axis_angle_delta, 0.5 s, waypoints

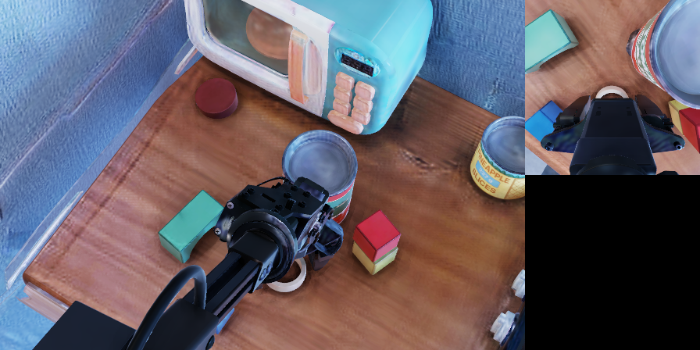R 347 53 20, 7 8 -99, 78 -63 1, 50. Camera 94 -88 781, 37 24 -89, 55 -84 0

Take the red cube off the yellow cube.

position: -0.8 -1.3 2.7; rotation: -0.01 0.05 1.00 2.6; gripper: 5.2
